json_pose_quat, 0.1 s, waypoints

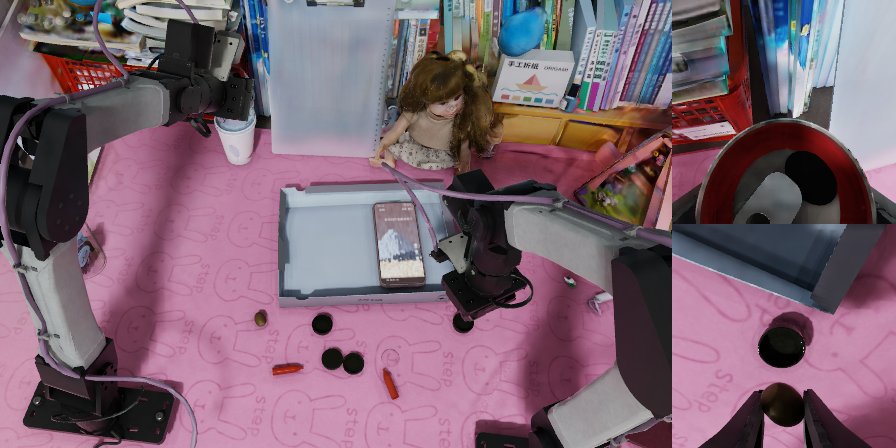R 204 -203 60, -2 -1 -100, 55 -83 0, 20. L 516 223 162, 76 -12 -64, -17 -99 -1, 64. Camera -213 -49 834, 58 7 -81, 12 -99 0
{"right": {"position": [0.204, -0.203, 0.060], "rotation": [0.001, 0.957, 0.289, -0.011], "gripper": 0.020}, "left": {"position": [0.516, 0.223, 0.162], "rotation": [0.031, 0.903, -0.077, 0.422], "gripper": 0.064}}

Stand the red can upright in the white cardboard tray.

{"right": {"position": [0.209, -0.200, 0.056], "rotation": [-0.001, 0.955, 0.297, -0.002], "gripper": 0.007}, "left": {"position": [0.504, 0.217, 0.225], "rotation": [0.036, 0.906, -0.079, 0.415], "gripper": 0.053}}
